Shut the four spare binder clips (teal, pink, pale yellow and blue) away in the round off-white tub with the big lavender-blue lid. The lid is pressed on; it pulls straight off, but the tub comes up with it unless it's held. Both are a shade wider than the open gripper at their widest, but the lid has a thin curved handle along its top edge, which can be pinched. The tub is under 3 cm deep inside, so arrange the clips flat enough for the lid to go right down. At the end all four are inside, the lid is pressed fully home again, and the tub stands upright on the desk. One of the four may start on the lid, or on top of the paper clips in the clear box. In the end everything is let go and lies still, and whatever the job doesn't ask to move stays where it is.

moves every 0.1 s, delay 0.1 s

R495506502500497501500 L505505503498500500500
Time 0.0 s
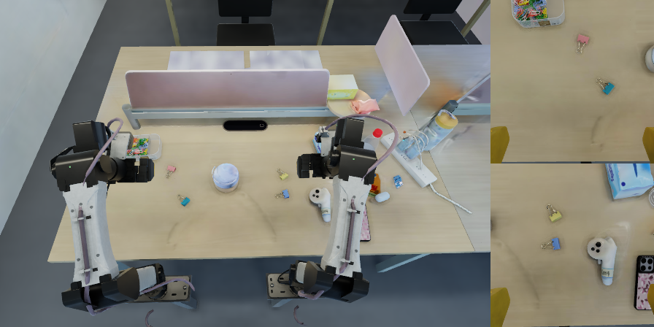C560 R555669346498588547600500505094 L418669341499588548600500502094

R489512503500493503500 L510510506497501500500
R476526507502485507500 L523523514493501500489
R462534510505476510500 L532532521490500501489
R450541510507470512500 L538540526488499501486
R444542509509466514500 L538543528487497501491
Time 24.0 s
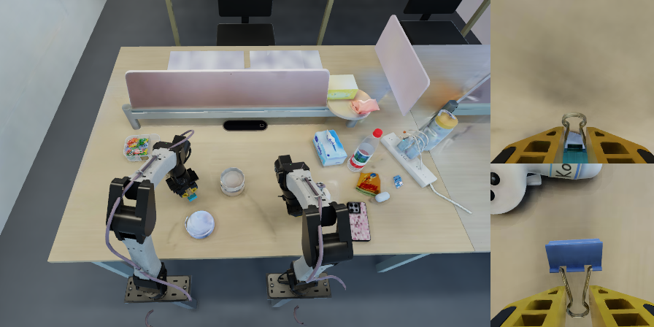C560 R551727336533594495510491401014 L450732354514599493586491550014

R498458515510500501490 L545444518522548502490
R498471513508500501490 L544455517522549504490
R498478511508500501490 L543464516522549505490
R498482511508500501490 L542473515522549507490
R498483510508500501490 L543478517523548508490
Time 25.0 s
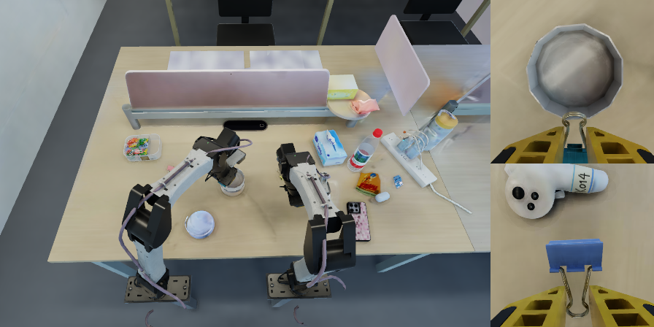C560 R550715340532595503511499401014 L484718361513598518578502437014

L508490509507508503490
L505489507505504502490
R500499500500500500504 L506489507505502501490
L507489506504502500490
R500500500500500500490 L507490506504501500490
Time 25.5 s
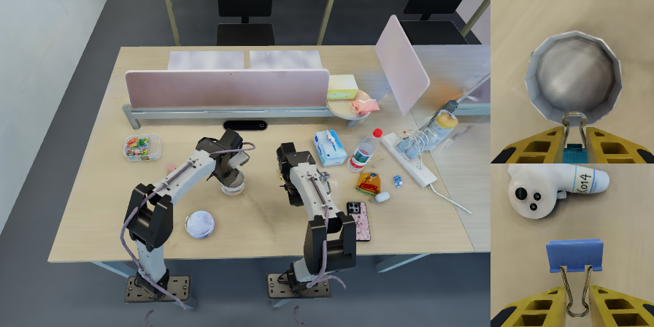C560 R550714340532595503511500401014 L485718363511597521572507431014

L505492504503501500490
R500500500500500500504 L502496502
L501498501
R500500500500500500490
hold
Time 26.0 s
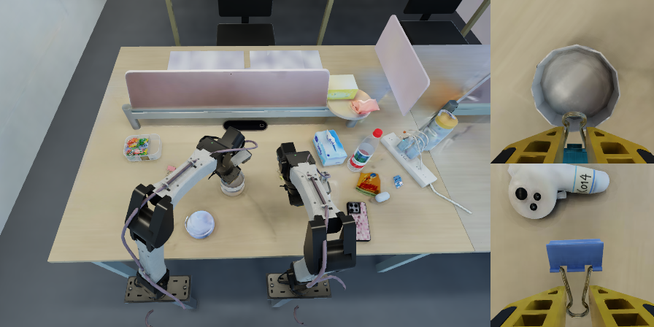C560 R550714340532595503511500401014 L486716364511596524571509430014

R500500500500500500504
hold
R500500500500500500490
L501502504
R500500500500500500504 L501505507
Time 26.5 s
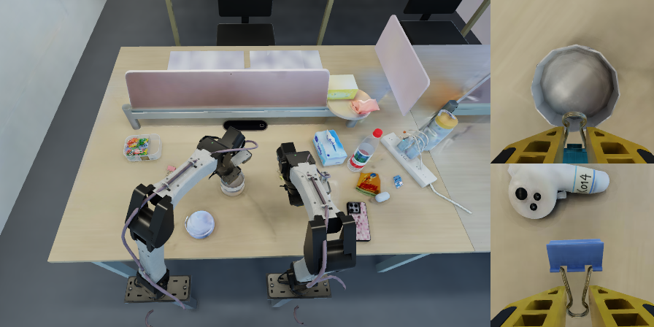C560 R550714340532595503511500401014 L486716364511596524571509430014

L502512514
R500500500500500500490 L503516521
L503518521
R500500500500500500504 L501518518
L497516512
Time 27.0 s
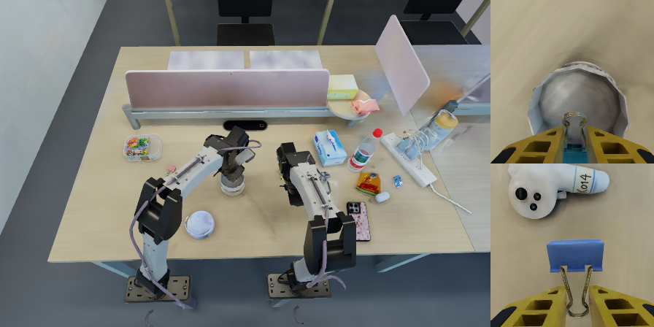C560 R550714340532595503511500401014 L489722369510597523570509429014

R500500500500500500490 L496515509
L493517504
R500500500500500500504 L490522499
L487523495497499501490
R500500500500500500490 L487519496497499501490
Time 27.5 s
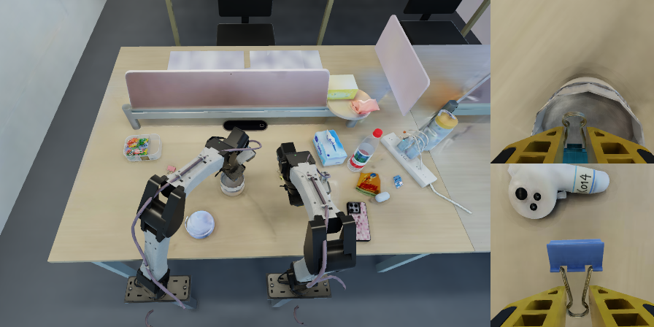C560 R550714340532595503511500401014 L490726372512596526570510430014

L489514496497499501490
L491511497
L492511497
L492511497
L492511497
L492511497
L493509497
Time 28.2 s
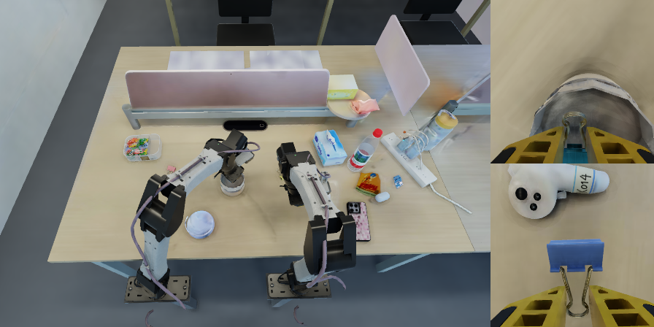C560 R550714340532595503511500401014 L488728372511596525570510430014

L496506498
L499503499
L500501499
R500500500500500500504
R500500500500500500490
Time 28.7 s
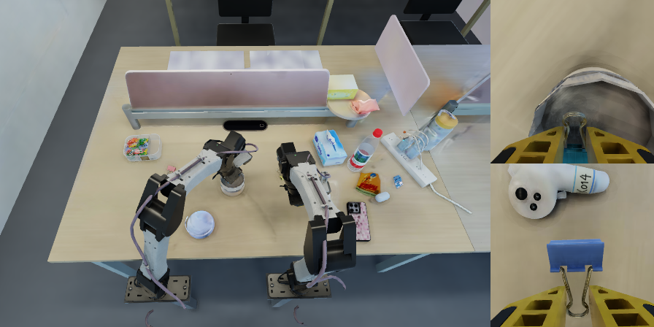C560 R550714340532595503511500401014 L487730372510597524571510430014

R500500500500500500495
R500500500500500500495
R500500500500500500495 L501499500500500499514
L501499500500500499508
hold
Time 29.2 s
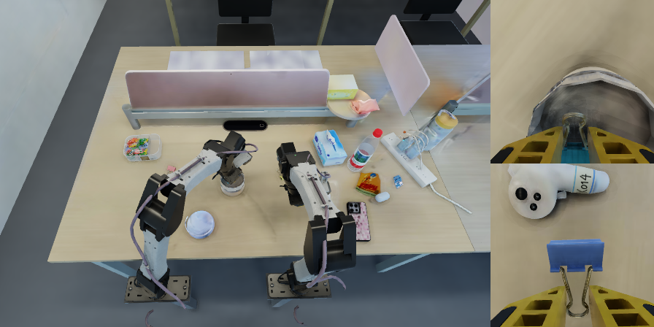C560 R550714340532595503511500401014 L487730371511597524571509430020

hold
hold
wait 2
R493495503500498502490 L500494500
R487490506500496503490 L500488500
R470480514501491507490 L499475501
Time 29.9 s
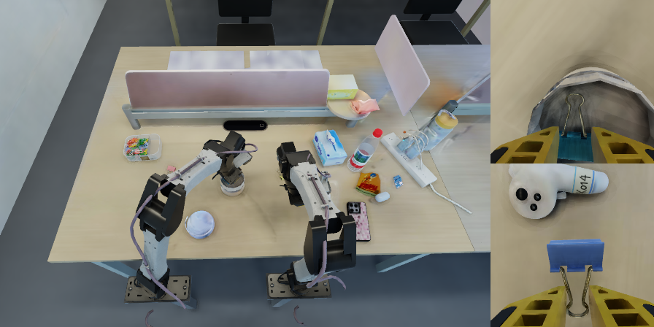C560 R550713341532595503511500401014 L487730371511597523571509430021

R456475519501486511490 L499461503
R445471524500482513490 L491458510504497498500
R441472524499480514490 L481462513504495497500
R439473525499479514490 L460476513502492497500
R438473524500479514490 L447483515503489496500
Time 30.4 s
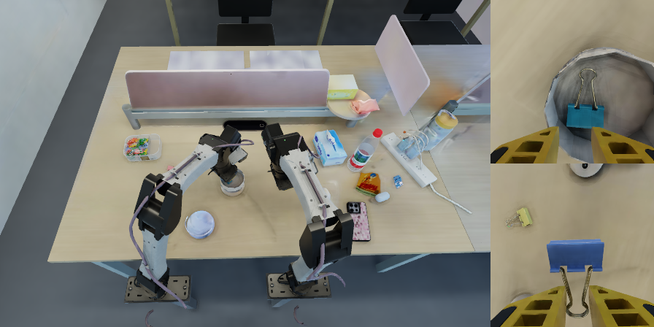C560 R533697350518597515529509405014 L481726371508598518574506433021

R436476525500478514490 L439491513502488496505
R435480525500478514504 L437501508500488497505
R432491526499476514490 L439507507499489497505
R429501526499475514495 L440508507499490498500
R432515523497475512495 L441508508499490498500
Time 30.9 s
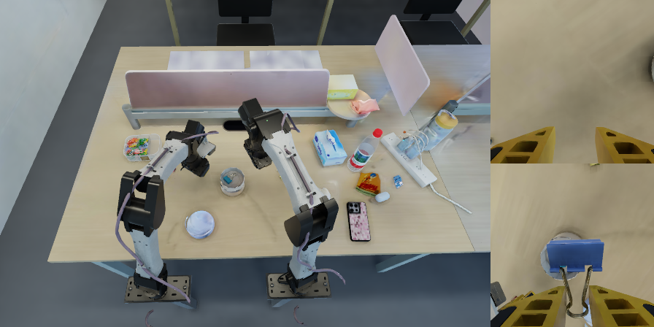C560 R508683362496597524551523417014 L453730376507598516586502450027

R436524522495476511495 L441512508498490498500
R453543515490482505490 L443518507497490499505
R467559509485487500490 L444523507496490499500
R480571502481492495504 L459518507497493499500
R487576500479494492490 L471509509499496499500
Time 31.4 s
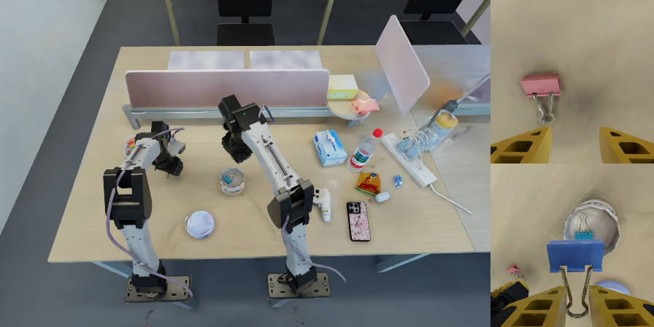C560 R491694369485598514566521428014 L426737378506599512594499467032

R491565498482496493495 L488498512
R493553496485496494495 L497493513504501500500
R494531496491497498495 L501492511504501500500
R494518496494497500490 L501492510503501500500
R494513497496498500490 L501493509503501500500
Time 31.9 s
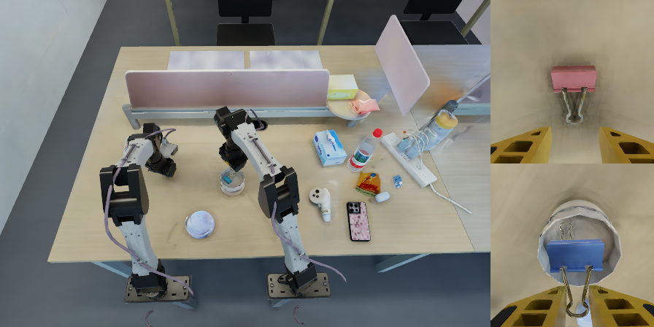C560 R490712370493600498569504428014 L421740378506599511595498470032

R494513497496498500504 L501492509503501500500
R494513497496498500500 L501494507
R494513497496498500490 L502496505
R494512497496498501490 L501499502
R496508498497499501504
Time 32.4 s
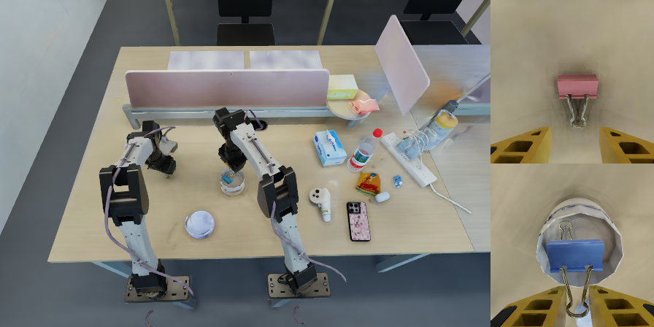C560 R489713369493600496570502429014 L421738381506599514595499469032

R498504499
R499502499499500500490
hold
R500501500500500500504
R500500500500500500490
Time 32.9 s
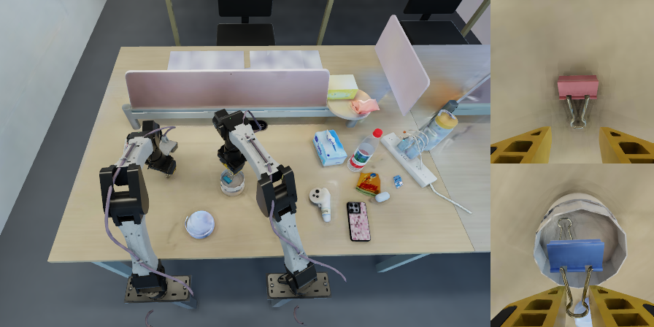C560 R488715369492600494571501429014 L421738381506599514595499469032

R501499500500500500495
R501499500500500500495
R500504497498500499495 L501506497
R500509493497500498490 L501511495500499500500
R500517489494500496490 L500519494
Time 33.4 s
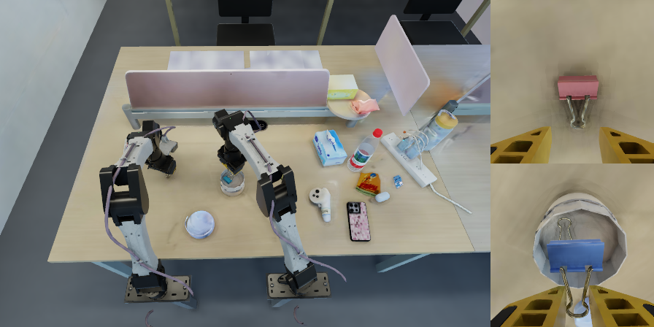C560 R488715369492599494571501429014 L421738381506599515595499469032

R500525484491500494504 L500526490497498500500
R502530486491501494500 L501525490497498500500
R504531489492501494490 L501523491496498500500
R506527493494502496490 L500517490496498500500
R506524496497502497504 L500512491497498500500
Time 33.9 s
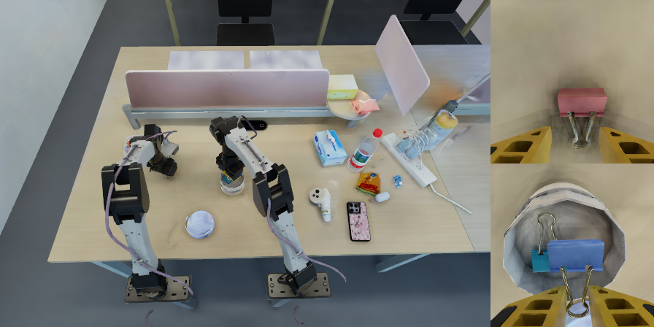C560 R488723365497599485572492431014 L421743382506599516595499469032

R507519497498502498500 L500509492
R508515497498502498490 L500508491498498500500
R507508498 L500508491498498500500
R506504499 L500508491497498500500
R506503500 L500505493
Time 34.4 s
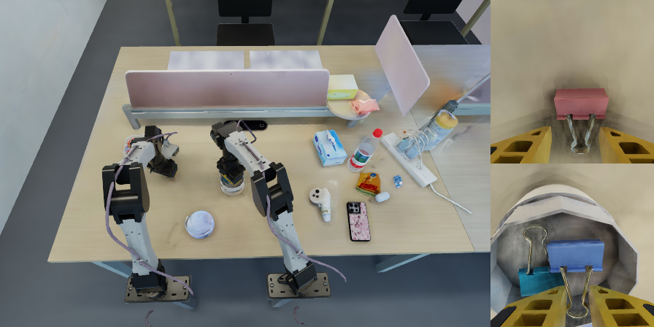C560 R488728364498599483572490431014 L421745381506599515595499469032

R506503500 L499502496
R506503500 L499502497
R506503500
R505502500500502499504
R504500500
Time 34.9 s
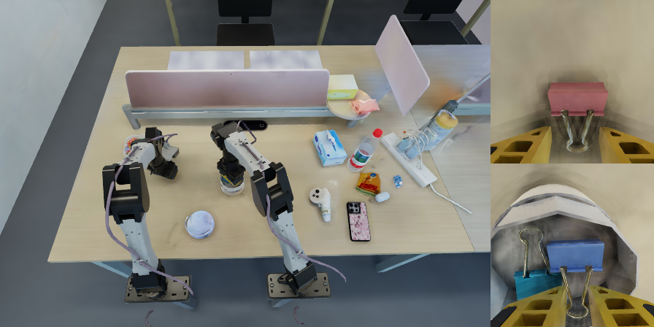C560 R488729364499598483572489431014 L421746380506599513596498471032

R503499501500501499490
R503499500
R503499501
R503499501
R503499501
R502499501501501500504
R502499501
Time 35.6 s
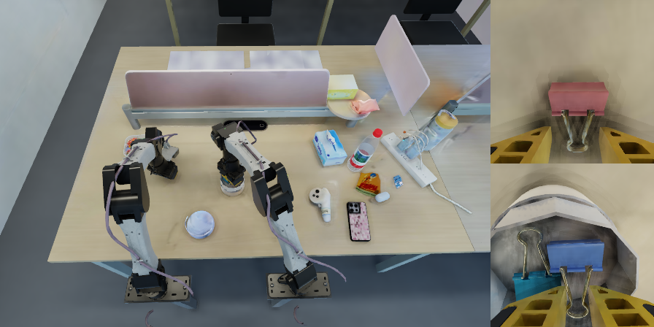C560 R489729364499598483572489431014 L421746380506599513596498471032

R502499500500501500490
hold
hold
R499499500501499500504
hold
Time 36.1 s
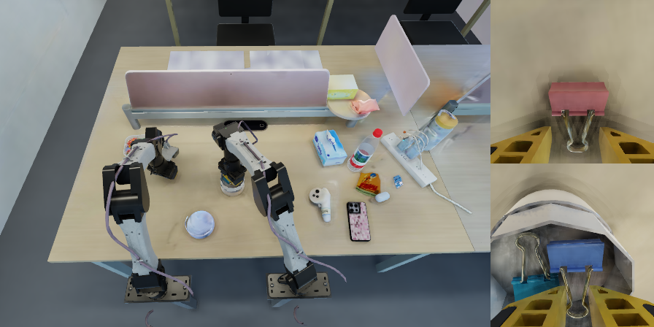C560 R489729364499599483571489430014 L421746380506599513596498471032

R499499499500499500514 L500499500501500500475
R499499499500499500508 L500499500501500500475
R498499500 L500499500500500500490
R498499500 L500499500500500500495
R498499500 L500499500500500500494
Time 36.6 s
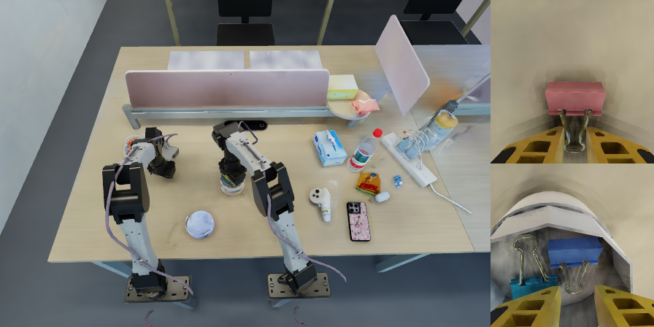C560 R490729364500599483571488430022 L421746380506599513596498471014

R498499500 L500499500500500500494
hold
R499493501
R499488501
R499475502502499502500 L501494500
R498463505505499504500 L502489499
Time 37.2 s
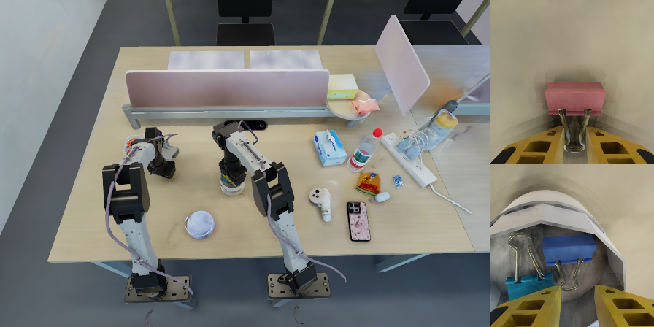C560 R490728363500598482571487430022 L421746380506599513596498471014

R509465510506490505500 L514476498498494497490
R519469514507481506500 L526463498498488495490
R538482520504467505500 L544452503498479494490
R552494523501457503500 L556443508499473492490
R559507524499448503506 L563441507499467491490
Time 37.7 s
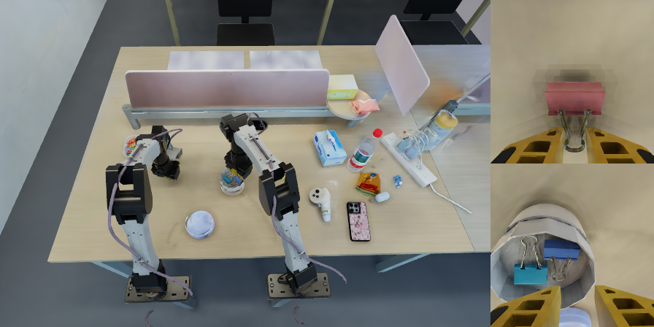C560 R498721367498599485582493443022 L429740374507600502598493482014

R561515524498443503506 L565443505497464490490
R560526521496441503506 L566446502495462490490
R559535520495439503500 L568449502494461491490
R558541519493440502500 L571462499491460491490
R556544517492442502500 L573476497488459491490
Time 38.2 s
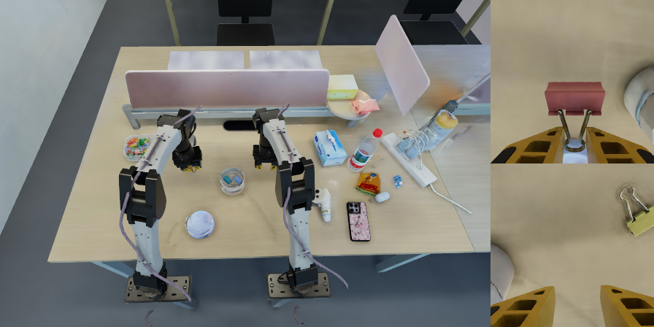C560 R523725378503599486600497502030 L455718372515599497597486522014

R544539511492452501500 L572494494484459492490
R531531506492461501500 L571503493482459493490
R516521502494474501500 L555505495485466494490
R504516500495484501500 L540506497488474495490
R500513500496491501500 L522503499492483497490
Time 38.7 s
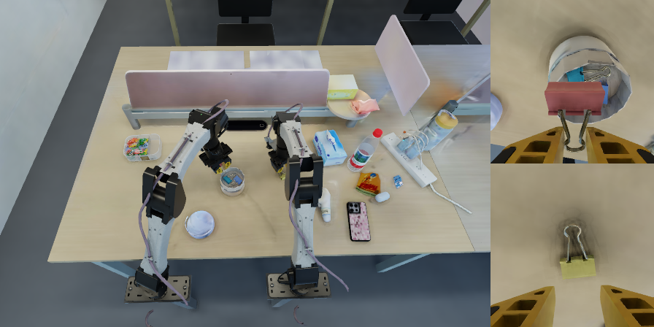C560 R539734383508598484588500547030 L481715368524597489578488561014

R500513499496495501500 L512501502495489497490
R499513499497497501500 L507501502497494498490
R499512500497498501500 L506501502498497498490
R499510499 L505502503498498498490
R499506500 L505502503
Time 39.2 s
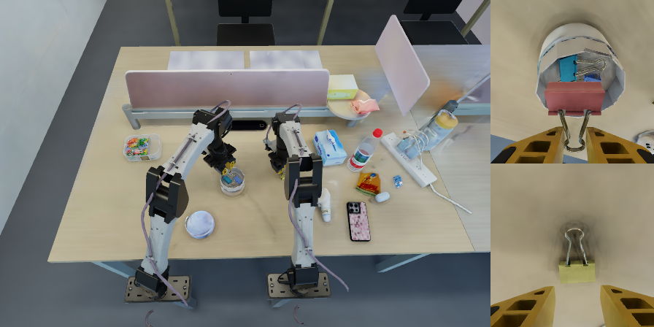C560 R539736382509598482585502552030 L484715368526596488570490570014

R498501501 L504502502
R499499501 L503501500
R499498502
R499498501
R499498502
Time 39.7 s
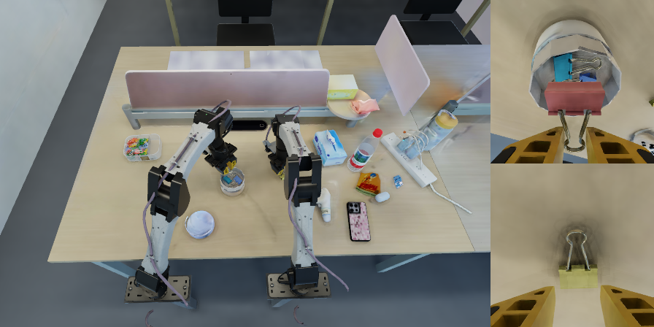C560 R539737382509598481585502553030 L485716369528595487569490571014

R500498502
R500499502
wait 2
R499505502 L503504499
R497511504500502500500 L507507499
R497518505 L513514496
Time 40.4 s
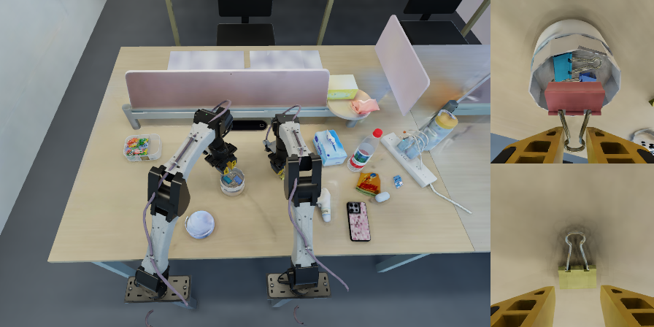C560 R539738383509598482585502553030 L486716369528595487569490572014

R498522504 L519522493
R498519502 L516527490
R499515499 L510526491497500502490
R499510497 L503523495
R499507496 L500522498
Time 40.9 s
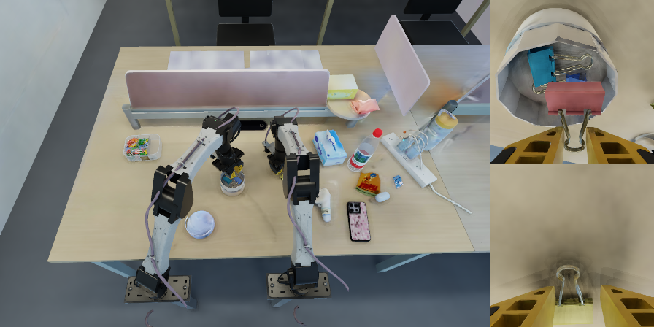C560 R538743386509598483585501552030 L492722368528595488570488571014

R499506495 L499520498
R499506495 L498518498
R499506495 L498513497
R499506495 L498510496
R499506495 L498509496
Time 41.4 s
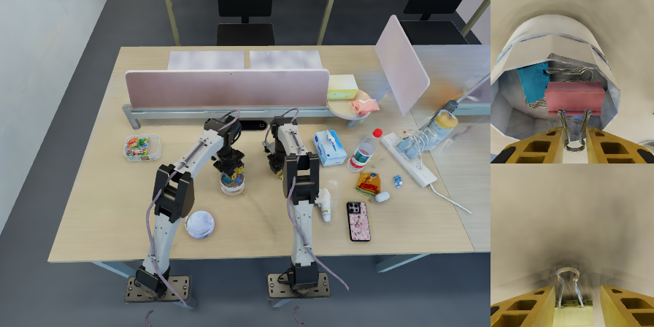C560 R538744386509598483585501552030 L492726369528595488569489571014

R499506495 L498509496
R500504496 L498509496
R499502498 L498506497
L499503499
hold
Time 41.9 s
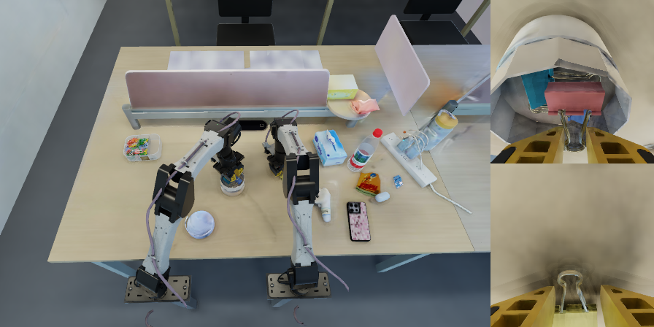C560 R538745385509598482586502551030 L492728368527595486569491571014

hold
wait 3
R500501499500500500478 L500501500500500500514
R500501499500500500478 L500501500500500500508
R499501498499500500490
R499501498499500500495
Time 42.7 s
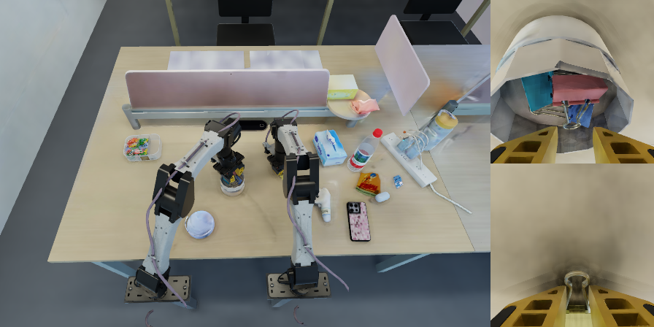C560 R538745385509598482586501551014 L492728368527595486569491571023

R499501498499500500495
R499501498499500500495
R499501498
L500494500
L500488500
R498495499 L498476499502501500500
R497489499 L497464500503502499500
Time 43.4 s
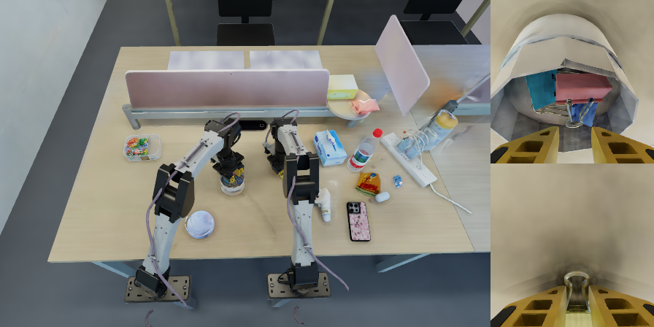C560 R538745385509598482586501550014 L491728367526595484569492572021

R488474496502498503490 L486467491507509500500
R478459496506497506490 L476473483511516500500
R465443493509495509504 L459483466513524503505
R455426490513493512500 L450486460516530503505
R449419490517493514490 L443491458516534504506
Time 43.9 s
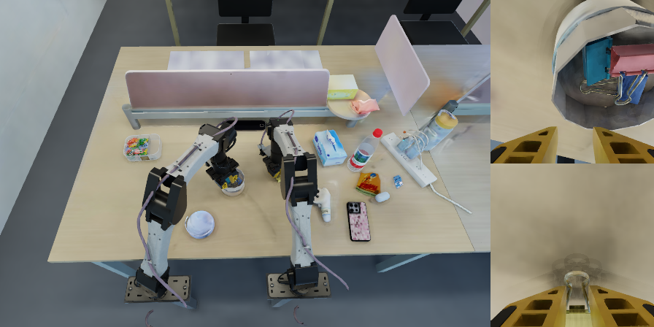C560 R531740380505598479584507553014 L483725357521596483579493560025

R447420487517493515490 L441496458515536505500
R444435483516493515504 L441500458514537507505
R441450479515493516500 L442501458513538507500
R439466477516492516490 L444501460512537507505
R438474476516492517490 L445501462511537507500
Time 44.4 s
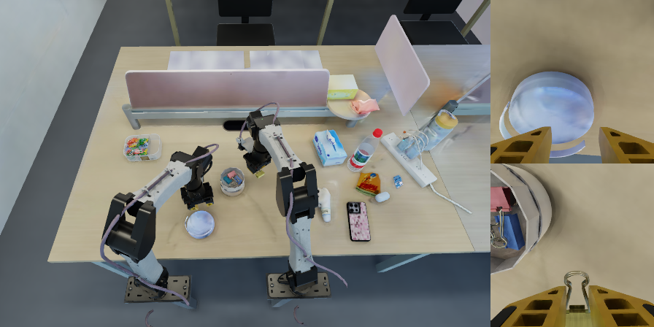C560 R508721373489599496575511565014 L460728336510599489597493523033

R454477481513495514504 L457499472509531506500
R468479486509497511500 L468498482508525505500
R486478496507500507490 L482496494507517503500
R494477501506501505490 L489494499505511502500
R497475504507501504504 L494493503505506501500
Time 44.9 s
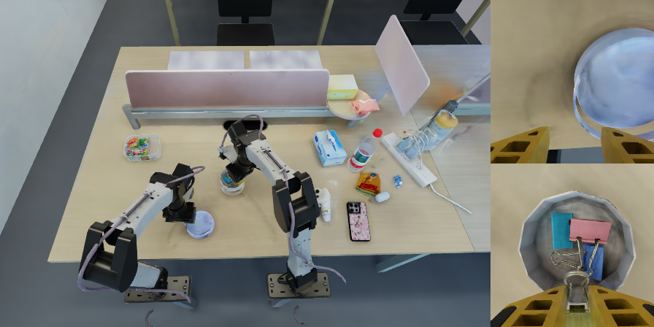C560 R492721366478597502569514571014 L447731325501600493600498493035

R498475504507501504500 L496493504504503500500
R498475504507500504490 L496493503504502500500
R498474504508500504490 L497493504504502500500
R498477505507500503490 L498494503504501500500
R499486503504500502490 L498496502
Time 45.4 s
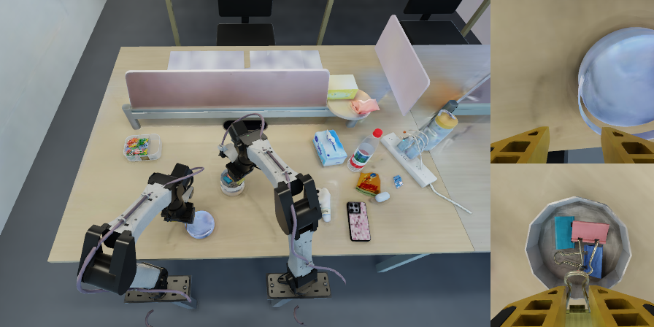C560 R492718366475597506569513571014 L446730325501600496599499489035

R499496502 L499498501
R499499502
R499499502
R499499502
R499499502
R499499502
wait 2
